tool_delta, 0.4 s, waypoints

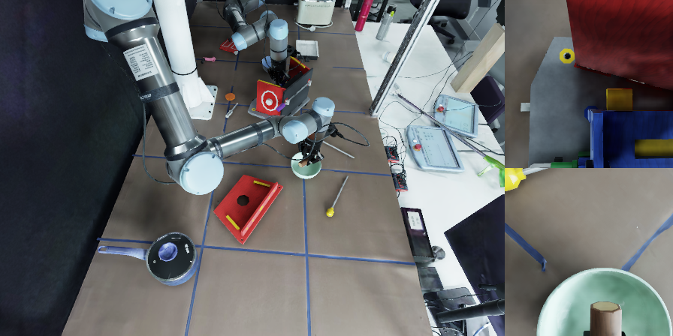R 246 942 694, -1 100 -1, 61 0 -80, 26. L 144 892 1133, 9 99 4, 76 -4 -65, 9. Camera 1024, 1 82 57, 100 -1 0

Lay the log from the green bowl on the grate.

R500501489500500500474 L500500500500500500491
